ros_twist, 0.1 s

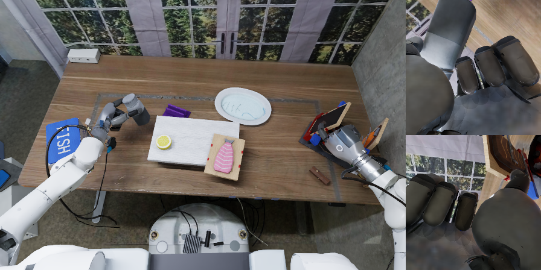R 465 -480 210, 85 -37 -37, -52 -71 -47, 69, tips -66 -119 237, -66 -204 237, -25 -143 134, -4 -144 128, 9 -151 122. L 595 238 161, 37 -81 -46, 73 56 -39, 54, tips -89 127 225, -89 193 225, -40 140 131, -21 144 128, -4 149 121. Camera -2 -2 986, 50 -2 -86, -1 -100 1

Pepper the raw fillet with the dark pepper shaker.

right_twist: {linear: {x: 0.000, y: 0.000, z: 0.000}, angular: {x: 0.00, y: 0.00, z: 0.00}}
right_gripper: {position: 0.072}
right_thumb: {thumb_x: 0.000, thumb_y: 0.000, thumb_z: 0.000}
right_index: {index_x: 0.000, index_y: 0.000, index_z: 0.000}
right_middle: {middle_x: 0.000, middle_y: 0.000, middle_z: 0.000}
right_ring: {ring_x: 0.000, ring_y: 0.000, ring_z: 0.000}
right_little: {little_x: 0.000, little_y: 0.000, little_z: 0.000}
left_twist: {linear: {x: 0.055, y: 0.072, z: -0.101}, angular: {x: 0.59, y: -0.35, z: -0.02}}
left_gripper: {position: 0.011}
left_thumb: {thumb_x: 0.000, thumb_y: 0.000, thumb_z: 0.000}
left_index: {index_x: 0.000, index_y: 0.000, index_z: 0.000}
left_middle: {middle_x: 0.000, middle_y: 0.000, middle_z: 0.000}
left_ring: {ring_x: 0.000, ring_y: 0.000, ring_z: 0.000}
left_little: {little_x: 0.000, little_y: 0.000, little_z: 0.000}
